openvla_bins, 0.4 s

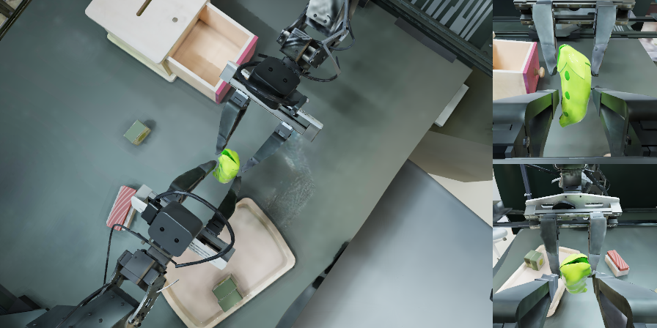R -17 -10 574, -56 80 23, -81 -58 7, 34. L -34 16 586, 55 -73 40, 81 58 -6, 32. Camera 727, -1 -8 -100

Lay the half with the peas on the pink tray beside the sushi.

128 128 128 128 128 128 68 120 141 122 127 128 129 69
